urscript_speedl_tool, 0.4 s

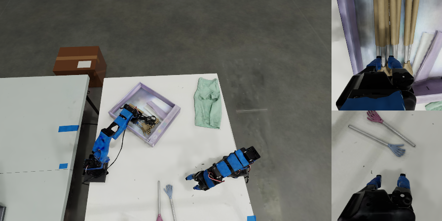R 130 805 72, -38 91 -18, -60 -10 79, 40. L -139 857 400, 8 99 9, 57 -12 81, 20. Camera 911, 1 88 47, 100 -1 0

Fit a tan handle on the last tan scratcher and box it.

speedl(in_tool([0.000, 0.000, 0.000, 0.00, 0.00, 0.00]), a=5) # right
rq_move(168) # right
speedl(in_tool([-0.001, -0.002, -0.019, 0.05, 0.00, 0.01]), a=5) # left
rq_move(203) # left
